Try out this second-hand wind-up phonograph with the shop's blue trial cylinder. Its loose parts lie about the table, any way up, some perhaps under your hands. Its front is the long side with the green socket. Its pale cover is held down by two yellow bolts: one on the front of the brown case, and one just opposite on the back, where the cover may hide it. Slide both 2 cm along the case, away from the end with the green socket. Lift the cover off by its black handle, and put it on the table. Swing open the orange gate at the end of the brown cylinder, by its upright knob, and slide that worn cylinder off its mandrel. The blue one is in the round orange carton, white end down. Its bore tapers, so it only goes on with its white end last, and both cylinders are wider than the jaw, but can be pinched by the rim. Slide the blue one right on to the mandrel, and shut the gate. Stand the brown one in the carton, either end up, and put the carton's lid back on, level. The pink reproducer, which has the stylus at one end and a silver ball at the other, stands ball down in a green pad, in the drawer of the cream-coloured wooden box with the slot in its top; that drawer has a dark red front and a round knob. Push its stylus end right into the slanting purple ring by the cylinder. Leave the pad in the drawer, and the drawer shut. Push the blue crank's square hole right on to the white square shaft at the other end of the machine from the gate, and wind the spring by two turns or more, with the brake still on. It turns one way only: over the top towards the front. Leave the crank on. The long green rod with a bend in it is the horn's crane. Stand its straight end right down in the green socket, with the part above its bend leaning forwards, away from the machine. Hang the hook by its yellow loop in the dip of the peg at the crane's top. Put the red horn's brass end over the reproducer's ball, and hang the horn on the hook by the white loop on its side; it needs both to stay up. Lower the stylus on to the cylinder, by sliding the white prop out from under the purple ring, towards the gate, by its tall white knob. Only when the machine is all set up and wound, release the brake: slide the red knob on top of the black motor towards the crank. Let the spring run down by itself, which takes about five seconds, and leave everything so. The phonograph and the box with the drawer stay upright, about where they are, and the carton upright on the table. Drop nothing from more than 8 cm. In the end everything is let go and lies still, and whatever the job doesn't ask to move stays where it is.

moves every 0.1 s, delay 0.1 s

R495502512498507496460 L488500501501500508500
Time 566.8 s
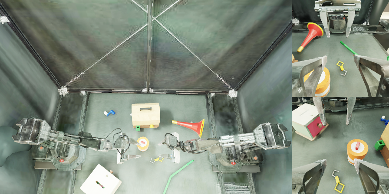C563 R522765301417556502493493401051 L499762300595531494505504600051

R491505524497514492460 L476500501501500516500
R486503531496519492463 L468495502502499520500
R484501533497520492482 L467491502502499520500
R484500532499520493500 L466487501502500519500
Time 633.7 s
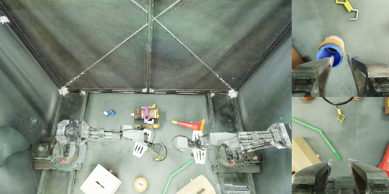C563 R561753296477597498495497400030 L500787310503600500541499591025

L497507499
L499504499
L499502499
hold
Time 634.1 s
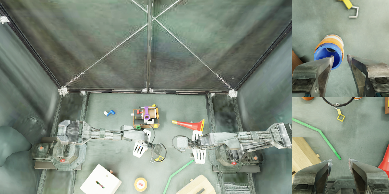C563 R561753296477597498495497400030 L499788310501600500541500591025

L500501499500501500476
L500500499500501500476
L500500499500501500489
hold
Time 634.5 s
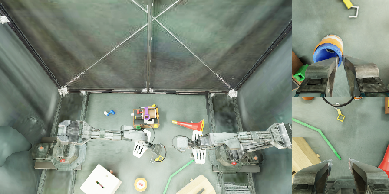C563 R561753296477597498495497400030 L499789310501600500541500591004

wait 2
L500488500
L500476500
L502465500
L504457500
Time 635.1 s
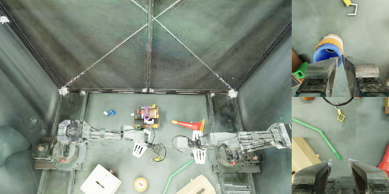C563 R561753296477597498495497400030 L498787310498600500541501591004

L504453500500500496497
L504452500500500496497
L499453499500498494497
L494455499500496491497
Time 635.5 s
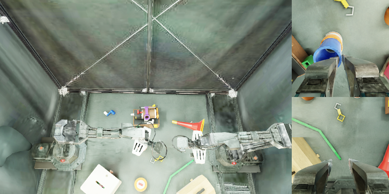C563 R561753296477597498495497400030 L498775310498600500541501591004

L483461497499493490497
L471469496499492491497
L466476495499492493497
R491502511501503498500 L465478495499492493497
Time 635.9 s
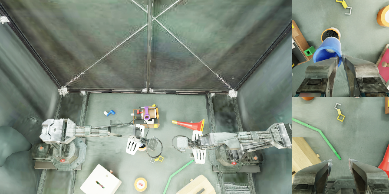C563 R561753296477597498495497400030 L489764309507600500533498595004

R482504521501507496500 L463481495499491494497
R476503529501509496500 L463482495498491493497
R475502531501509497500 L462484495498492493497
R475502531501509497500 L462485496498492493497
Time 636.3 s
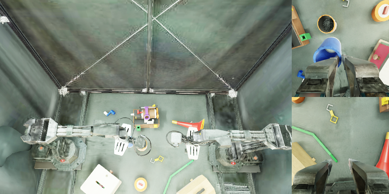C563 R556756303483599500487498401030 L477759307512599499523498597004

R475501531501509496500 L462486495499492494497
R475502532501509496500 L462488495498492494497
R476502533500509497500 L461491495498493494497
R477502533500509498500 L461492497498493493497
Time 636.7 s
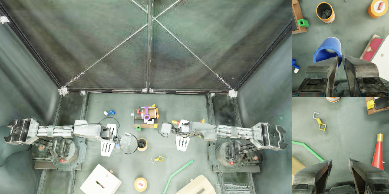C563 R547759313489599502476500403030 L463754305520598499514498599004

R478501533500510498500 L461493497498493494497
R478502533500509498500 L461494497498493494497
R479502533500509498500 L461496496498493495497
R479504534500510498500 L476498498499495497497
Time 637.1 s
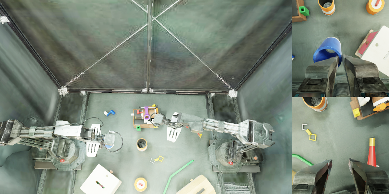C563 R540762324495600502466500406030 L449751304528596499505500600004

R480504535499511499500 L490501500
R481503533499510499500 L499502501
R481503534499510500500 L501502501
R481503533500510500500 L502501501
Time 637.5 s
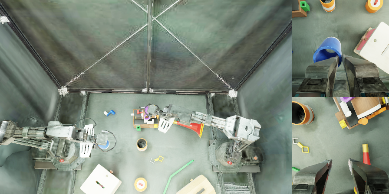C563 R533766336499600501455501411030 L445751303530595499502501600004

R483503532500510500500 L502502501
R488499521500507501500 L502501501
R490497518500505502500
R490496516500505502500
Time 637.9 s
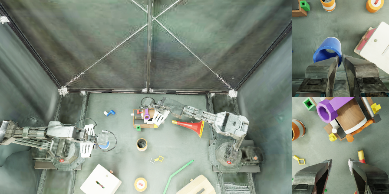C563 R529770345501600500446500416030 L445751303530596499502501600004

R491496516501505502500
R492495515501505502500
R493494512501504502500
R494493510501503502500
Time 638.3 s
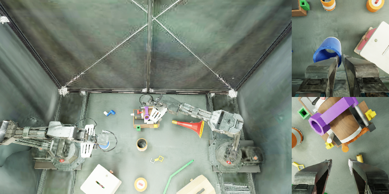C563 R526772350502600499443500418030 L445751303529596499502500600004

R495493509501503502500
R495493509501503502500
R495492510501503503500
R496491508501503503500
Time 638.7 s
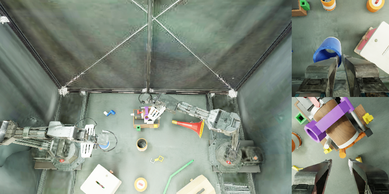C563 R525773352502600499441500420030 L445751303529596499502500600004

R497490506501502502500
R497490504
R497489502
R498488502502501503500
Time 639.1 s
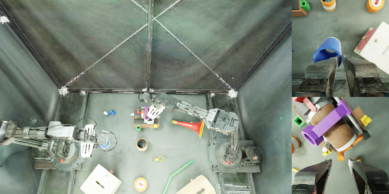C563 R524773354502600498439500420030 L445751303529596499502500600004

R498489502502501503500
R499489502501501503500
R499490501
R499490501
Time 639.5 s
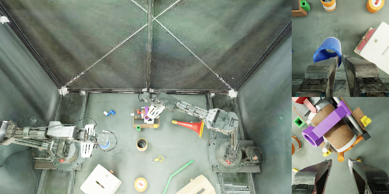C563 R524773354502600498439500421030 L445751303529596499502500600004

R500492501
R500494501
R500497500
hold
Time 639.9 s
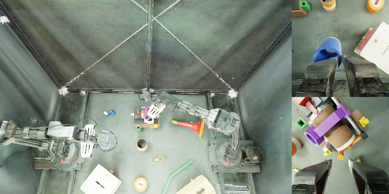C563 R524771354500600499439499421030 L445751303529596499502500600004

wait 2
R499507500
R499513500
R500520499
R502524498
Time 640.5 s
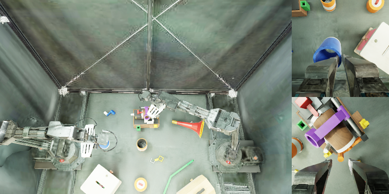C563 R523772354498600500439499421030 L445751303529596499502500600004

R502521498500500498484
R503518498500500497484
R503515498499500497491
R503513499499500497500
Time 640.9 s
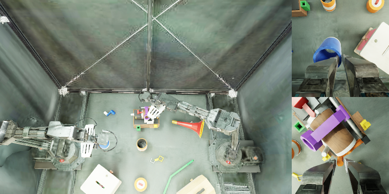C563 R523775355497600501438499421015 L445751303529596499502500600004

R504513498499500497500
R504513498499500497500
R503513497499499497500
R503511498499500497500
R507507499499496498500
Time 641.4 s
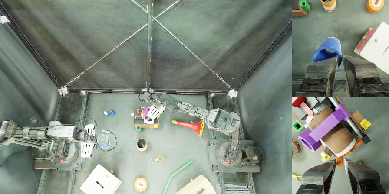C563 R523776355498600501438499421015 L445751303529596499502500600004

R510501500500492499500
R516499504500487500500
R519495507501484501500
R522494512501483502500
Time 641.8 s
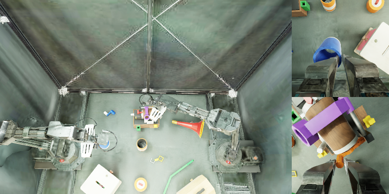C563 R527779354501600499448500414015 L445751303529596499502500600004

R522494514501483502500
R520494518501484501500
R519494521502484501500
R515495524502483501500
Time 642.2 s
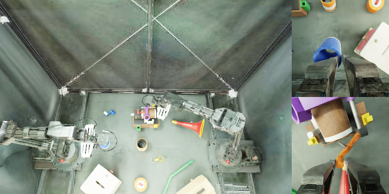C563 R534779358500600499469499405015 L445751303529596499502500600004

R511495525501483502500
R508496525501483501500
R505496526501483501500
R502498525501483501500
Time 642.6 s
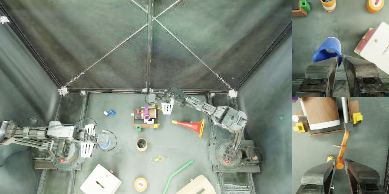C563 R538778366500600500491500400015 L445751303529596499502500600004

R500499524500483500500
R499499517500489500500
R497499515500491500500
R496499514500490501500
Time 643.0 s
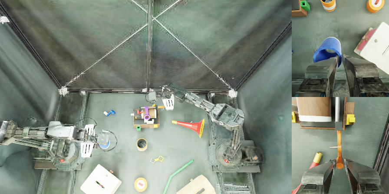C563 R538778373500600501509501400015 L445751303529596499502500600004

R495499514501490501500
R496499511500493501500
R496499510500493500500
R496500509500493500500
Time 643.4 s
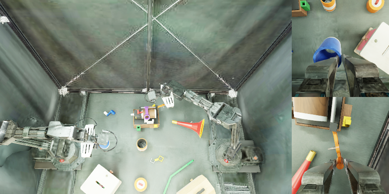C563 R537778377499600501520501402015 L445751303529596499502500600004

R496500509500492500500
R496501510499492500500
R496501509499493500500
R498500506500496500500
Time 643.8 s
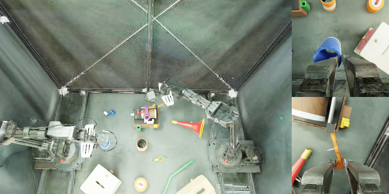C563 R536779379500600500530500404015 L445751303530596499502500600004

R499499503
R499499503
R499499503
R500499502
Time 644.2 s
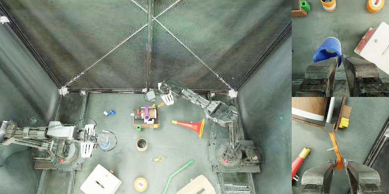C563 R536779380500600500531500405015 L445751303530596499502500600004

hold
R499498501
hold
hold
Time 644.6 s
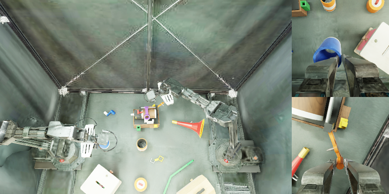C563 R536779380500600500532500405015 L445751303530596499502500600004

hold
hold
R501499499500502500509
R502498498500503500509
R502486497500502500506
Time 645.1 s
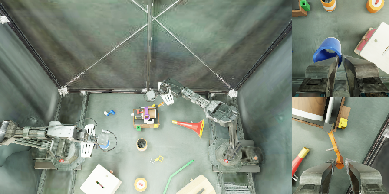C563 R536778380500600501532501405020 L445751303530596499502500600004

R502474497
R500472497504503504500
R498473496509505509500
R494484489514505513500
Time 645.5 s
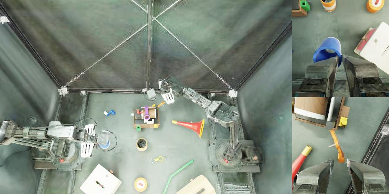C563 R536773380499600502529502404024 L445751303530596499502500600004

R492493483516505514500
R488499474517504515500
R488503470517503516500
R489506468516501518500
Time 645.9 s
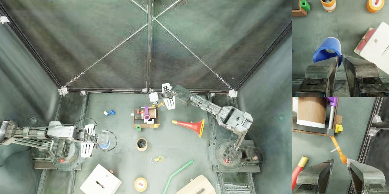C563 R534771375483596521519525405024 L445751303530596499502500600004

R490509468515500518500
R490512469512498519500
R490512470511496519500
R494509480507496513500
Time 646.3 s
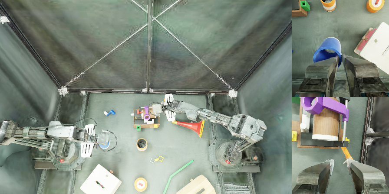C563 R530774366463585538510544411024 L445751303530596499502500600004

R494508482505495513500
R495510483503495514500
R494508483503495513500
R494508484501494512500
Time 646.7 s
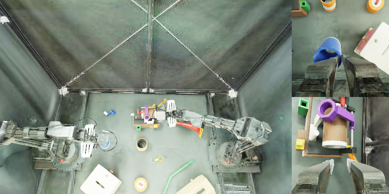C563 R528777361447574541505551414024 L445751303530596499502500600004

R495507485500493511500
R496507487499494511500
R497506489499496510500
R499506490497495511500
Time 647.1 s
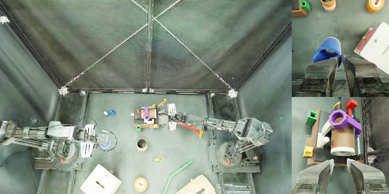C563 R526778356435566538505553415024 L445751303530596499502500600004

R499507490496493512500
R500508489496492512500
R501509491497494506500
R502510493497497502500
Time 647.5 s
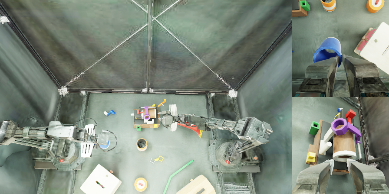C563 R525778355423555532502552415024 L445751303530596499502500600004

R502510495
R503510495
R503510496
R503510497498501498500
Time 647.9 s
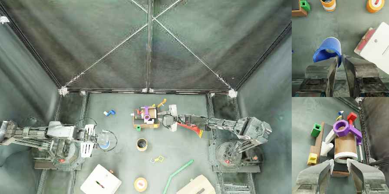C563 R524778354421554530503552414024 L445751303530596499502500600004

R502507497
R501504497
R501502498
R500502499
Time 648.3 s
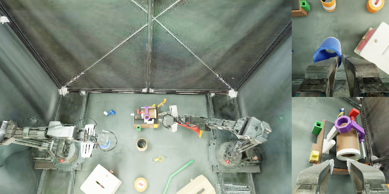C563 R525780354422555530502550414024 L445751303530596499502500600004

hold
hold
hold
hold
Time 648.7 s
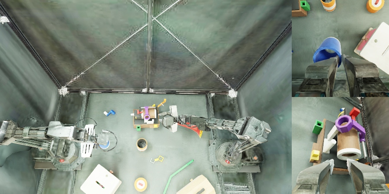C563 R525780354422556530503550414024 L445751303530596499502500600004

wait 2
R498502499499499500500
R496503498
R495503498
R495500500500499501500
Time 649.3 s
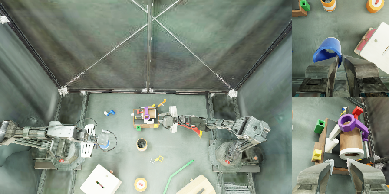C563 R525782353423557529504550413024 L445751303530596499502500600004

R496498501
R498496504
R498495505
R498496505
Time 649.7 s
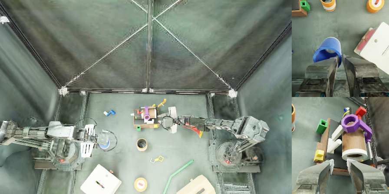C563 R525783352422557527506550413024 L445751303530596499502500600004

R498496505
R498496505
R497496504
R495496502
R493499503
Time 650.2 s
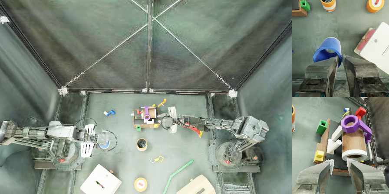C563 R524782352422557527505549413024 L445751303530596499502500600004

R491502504
R490503502
R492501501
R493500502
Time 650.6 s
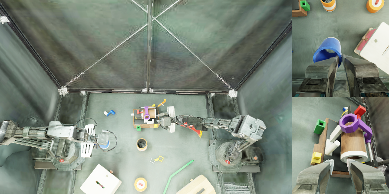C563 R522784353423557528505549413024 L445751303530596499502500600004

R493500504
R492501505
R493500505
R495499503
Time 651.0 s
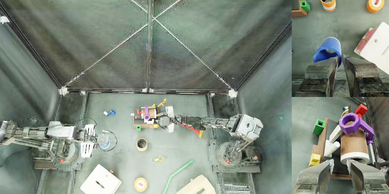C563 R520786354423557528505549413024 L445751303530596499502500600004

R496497503
R497496501
R497496501
R497496501
R497496501
R498496501
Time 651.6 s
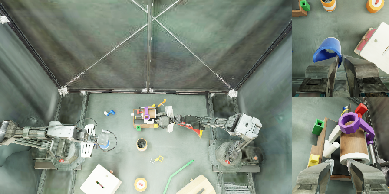C563 R520786355423557528505549413024 L445751303530596499502500600004

R498497500
R498498501
hold
hold
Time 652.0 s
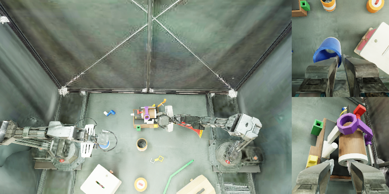C563 R520785355422556528504550413024 L445751303530596499502500600004

hold
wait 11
R500500499500501500476
R500500499500500500476
R500500498500500500489
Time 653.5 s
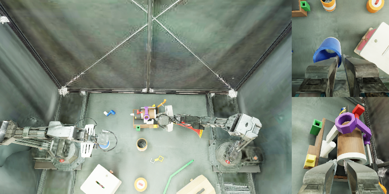C563 R519785355422556529504550413011 L445751303530596499502500600004

R501500500500500500492
R501500500500500500492
R501500500500500500492
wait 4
R503499500500500500505
R505499500
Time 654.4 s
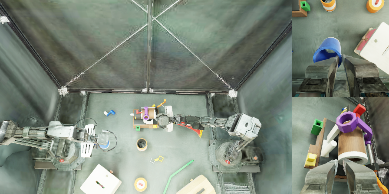C563 R519785355422556528504550413009 L445751303530596499502500600004

R504499501
R503498501
R503497502
R502497502
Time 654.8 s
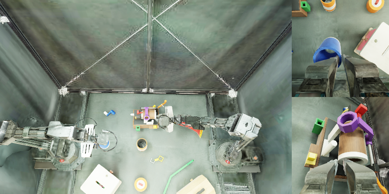C563 R520786355422556528505550413009 L445751303530596499502500600004

R502497502
R502497502
R502497503
R502497502
R505498503
R508497503
R511497503
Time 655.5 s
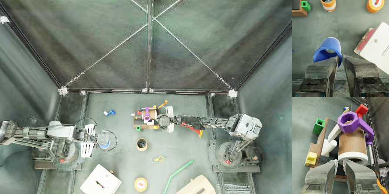C563 R521786354422557527506550413009 L445751303530596499502500600004

R515498504
R521498505
R526497506
R530499506
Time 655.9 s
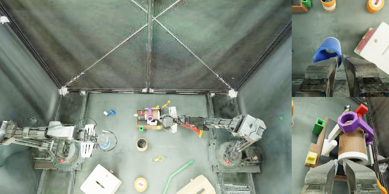C563 R526786354422557527506550413009 L445751303530596499502500600004

R531498507
R531498506500502501490
R532498506
R530498505502501499492
